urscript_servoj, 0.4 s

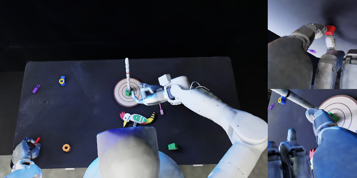R joints 87 -44 -14 86 128 -48 -25, 476 -17 181, 65 72 -25, 74 -67 1, 34, tips -49 -72 202, -46 -116 202, -26 -75 100, -5 -78 94, 13 -85 83. L joints 91 -100 -58 106 -61 -53 -12, 255 494 16, 47 -19 -86, 38 93 1, 7, tips -38 88 191, -39 101 191, -25 76 99, -4 79 94, 15 84 84. Camera 67 -8 1231, 36 0 -93, -1 -100 -1
servoj([1.5107, -0.7634, -0.2377, 1.5058, 2.2410, -0.8446, -0.4396]) # right
rq_move(163) # right
set_thumb([-0.049, -0.072, 0.202]) # right
set_index([-0.046, -0.116, 0.202]) # right
set_middle([-0.026, -0.075, 0.100]) # right
set_ring([-0.005, -0.078, 0.094]) # right
set_little([0.013, -0.085, 0.083]) # right
servoj([1.5865, -1.7372, -1.0137, 1.8505, -1.0669, -0.9296, -0.2093]) # left
rq_move(237) # left
set_thumb([-0.038, 0.088, 0.191]) # left
set_index([-0.039, 0.101, 0.191]) # left
set_middle([-0.025, 0.076, 0.099]) # left
set_ring([-0.004, 0.079, 0.094]) # left
set_little([0.015, 0.084, 0.084]) # left

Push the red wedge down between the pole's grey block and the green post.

rq_move(158) # right
set_index([-0.046, -0.116, 0.201]) # right
servoj([1.5583, -1.8241, -0.9198, 1.9067, -1.1598, -0.8558, -0.2709]) # left
rq_move(255) # left
